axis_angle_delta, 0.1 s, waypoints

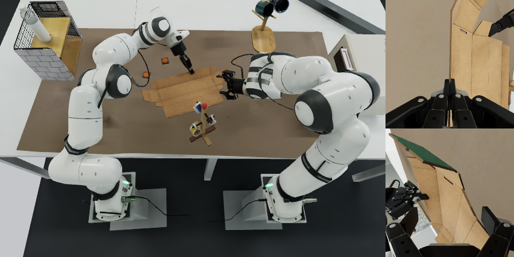R 505 -105 47, 44 74 -51, -57 -21 -79, 88. L 590 36 39, -53 -50 -68, -67 -24 70, 4. Camera -203 21 1079, 40 0 -92, 1 -100 0

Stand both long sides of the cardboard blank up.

right position: -0.3 -0.1 0.4; rotation: -0.09 -0.71 0.70 0.5
left position: -0.1 0.2 0.2; rotation: -0.38 0.46 0.80 0.6; gripper: 0.0
